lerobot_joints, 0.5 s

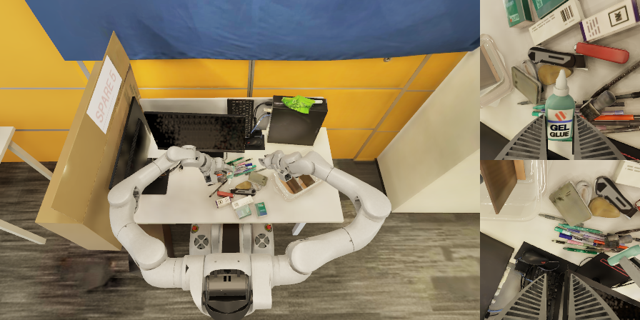R joints 21 -73 -113 -123 -75 41 23, 577 -175 228, 54 28 -79, -52 85 -5, 28. L joints 14 46 84 -89 34 -38 -39, 563 4 123, 21 -49 -84, 2 87 -50, 35. Camera -130 -25 1473, 49 -2 -87, -3 -100 1
{"right_j1.pos": 21.4, "right_j2.pos": -73.0, "right_j3.pos": -113.4, "right_j4.pos": -122.5, "right_j5.pos": -75.1, "right_j6.pos": 40.8, "right_j7.pos": 22.8, "right_grip.pos": 23, "left_j1.pos": 13.7, "left_j2.pos": 46.2, "left_j3.pos": 84.4, "left_j4.pos": -88.9, "left_j5.pos": 34.3, "left_j6.pos": -37.7, "left_j7.pos": -39.2, "left_grip.pos": 29}

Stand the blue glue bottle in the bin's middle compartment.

{"right_j1.pos": 16.2, "right_j2.pos": -75.3, "right_j3.pos": -114.8, "right_j4.pos": -132.8, "right_j5.pos": -80.0, "right_j6.pos": 28.3, "right_j7.pos": 29.5, "right_grip.pos": 24, "left_j1.pos": 17.3, "left_j2.pos": 51.3, "left_j3.pos": 81.1, "left_j4.pos": -91.8, "left_j5.pos": 24.3, "left_j6.pos": -31.2, "left_j7.pos": -42.1, "left_grip.pos": 25}
